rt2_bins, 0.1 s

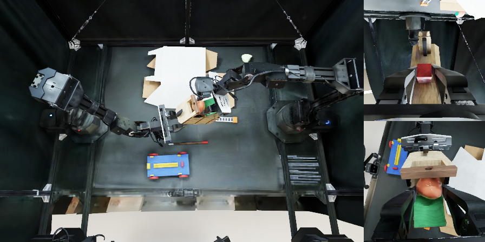R -21 -41 262, -17 59 -79, 97 24 -3, 44. L -39 6 167, 21 -97 -7, 98 21 0, 22. Camera -315 26 1022, 30 0 -95, 0 -100 0

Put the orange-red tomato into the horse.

0 127 129 127 130 129 128 8 128 128 128 128 128 128 255
